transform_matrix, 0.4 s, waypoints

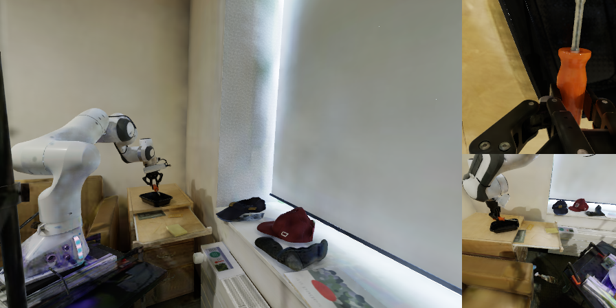R 738 346 128, 19 -1 -98, -82 55 -17, 28. Camera -380 -821 555, 88 46 -12, 46 -89 2
matrix: -0.543 -0.817 0.194 0.738 -0.834 0.551 -0.013 0.346 -0.097 -0.169 -0.981 0.128; gripper: 0.028

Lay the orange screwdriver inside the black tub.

matrix: -0.562 -0.804 0.195 0.734 -0.822 0.570 -0.017 0.350 -0.098 -0.170 -0.981 0.070; gripper: 0.000
